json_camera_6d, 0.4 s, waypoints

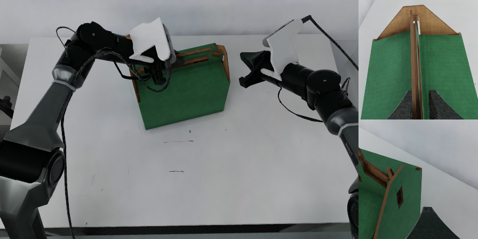R 159 -148 773, -54 -43 72, 79 -56 25, 0. L -5 -140 757, 78 4 62, 24 90 -36, 15. Camera 850, -1 -42 -91
{"right": {"position": [0.159, -0.148, 0.773], "rotation": [-0.297, -0.707, -0.642, 0.788, -0.561, 0.253], "gripper": 0.000}, "left": {"position": [-0.005, -0.140, 0.757], "rotation": [0.577, -0.434, -0.692, 0.241, 0.900, -0.364], "gripper": 0.015}}

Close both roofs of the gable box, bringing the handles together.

{"right": {"position": [0.159, -0.148, 0.773], "rotation": [-0.296, -0.708, -0.642, 0.788, -0.561, 0.255], "gripper": 0.000}, "left": {"position": [-0.003, -0.142, 0.770], "rotation": [0.582, -0.454, -0.675, 0.258, 0.890, -0.376], "gripper": 0.015}}
